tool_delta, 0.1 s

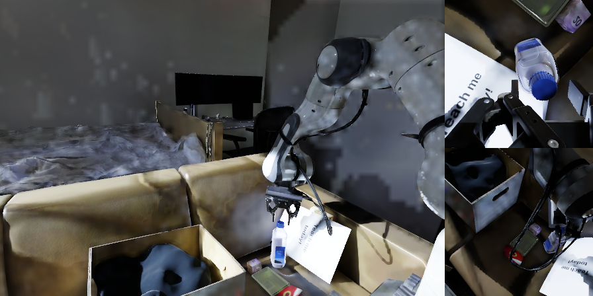R 262 565 793, -1 100 -9, -93 2 37, 59. Camera 470, 1 29 96, 100 -2 0

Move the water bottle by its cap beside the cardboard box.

R497503510500498501499
